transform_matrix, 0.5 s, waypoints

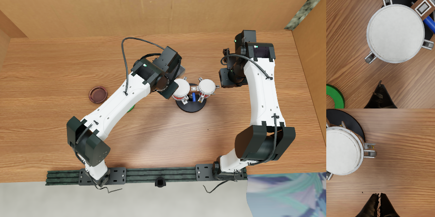R 329 -279 214, 10 0 -99, 8 -100 1, 0. L 327 -38 205, 25 -22 -94, -69 -72 -1, 0. Camera 4 -19 907, 32 0 -95, -3 -100 -1
right matrix: 0.992 0.077 0.102 0.329 0.077 -0.997 -0.001 -0.279 0.101 0.009 -0.995 0.214; gripper: 0.000
left matrix: 0.679 -0.691 0.246 0.327 -0.655 -0.722 -0.222 -0.038 0.331 -0.011 -0.944 0.205; gripper: 0.000

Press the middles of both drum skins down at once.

right matrix: 0.989 0.097 0.112 0.327 0.096 -0.995 0.007 -0.277 0.113 0.003 -0.994 0.220
left matrix: 0.669 -0.697 0.260 0.327 -0.651 -0.717 -0.248 -0.036 0.359 -0.004 -0.933 0.216
